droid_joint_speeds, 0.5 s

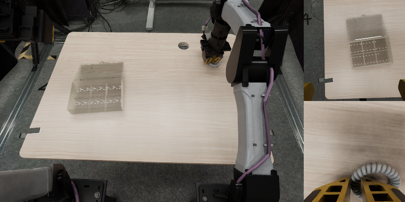R joints 1 155 143 -78 0 -7, 509 -226 12, 0 0 -100, 13 -99 0, 11. L joints 12 77 98 -84 6 10, 271 271 322, 47 -1 -88, 1 -100 1, 94. Camera -29 -11 574, 51 3 -86, 3 -100 -1

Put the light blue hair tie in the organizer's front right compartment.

[0.12, -0.20, -0.06, -0.14, -0.01, 0.12, 1.00, 0.00, 0.00, 0.00, 0.00, 0.00, 0.00, 0.00]
